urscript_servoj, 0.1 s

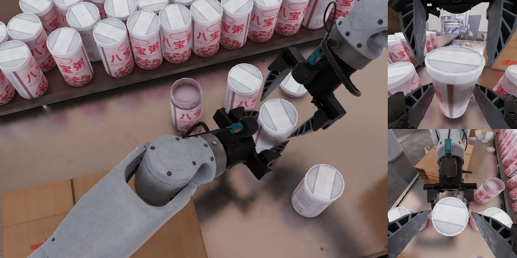R joints -17 -26 5 -84 32 -1 76, 391 -205 157, -12 59 -80, 98 21 1, 81. L joints 55 -71 -22 -87 -33 20 -15, 391 -206 92, 27 -87 -42, -96 -29 0, 63. Camera 113 26 797, 41 -12 -90, -28 -96 0
servoj([-0.3013, -0.4528, 0.0843, -1.4693, 0.5550, -0.0117, 1.3251]) # right
rq_move(4) # right
servoj([0.9634, -1.2464, -0.3825, -1.5200, -0.5713, 0.3509, -0.2542]) # left
rq_move(61) # left

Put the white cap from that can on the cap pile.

servoj([-0.3026, -0.4543, 0.0814, -1.4779, 0.5547, -0.0047, 1.3173]) # right
rq_move(129) # right
servoj([0.9647, -1.2456, -0.3818, -1.5217, -0.5703, 0.3517, -0.2496]) # left
rq_move(188) # left
